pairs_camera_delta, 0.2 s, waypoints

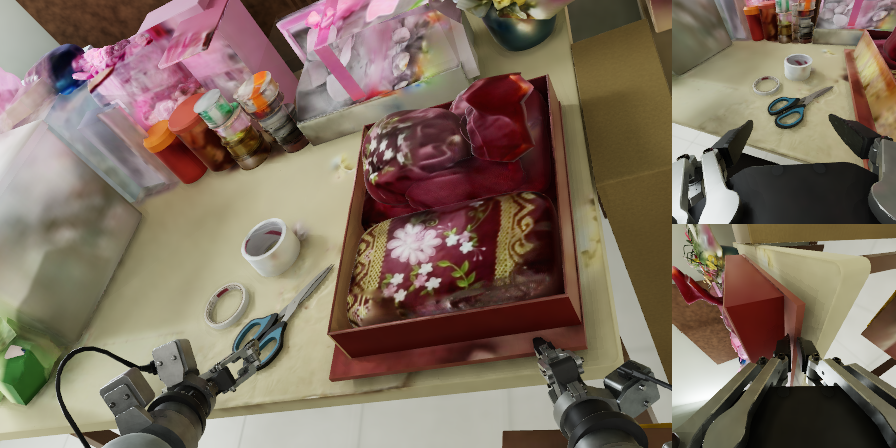R 241 146 750, -3 -31 95, 38 88 30, 12. L -154 189 903, 16 -20 97, 85 -46 -24, 97. Camera 705, -50 -60 -63

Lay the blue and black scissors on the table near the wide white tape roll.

R: position x=+0 y=+4 z=+2 rotation rx=-0.7 ry=-0.1 rz=+0.3 grip=-12 | L: position x=+0 y=+1 z=+0 rotation rx=-0.2 ry=+0.3 rz=+0.3 grip=+1
